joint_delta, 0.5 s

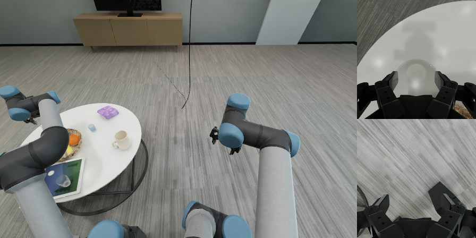R joints -204 -117 116 -88 -90 18, 323 -248 252, -1 -1 -100, -67 -74 1, 85. L joints -144 -35 36 -105 -91 4, 652 882 124, 20 13 -97, 53 -85 0, 63. Camera -90 -20 881, 70 -2 -72, -3 -100 0

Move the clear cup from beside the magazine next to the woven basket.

L487557419524500502460
